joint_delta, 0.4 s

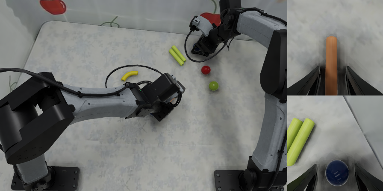R joints 5 133 100 -39 -24 -49, 503 -197 27, 26 43 -87, 85 -52 -1, 60. L joints -57 113 65 -13 -4 -6, 254 -58 16, 32 -36 -88, -76 -65 -1, 43. Camera -11 2 696, 40 2 -92, 2 -100 -1

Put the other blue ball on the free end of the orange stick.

R500503494507505506499 L501504507500500498499
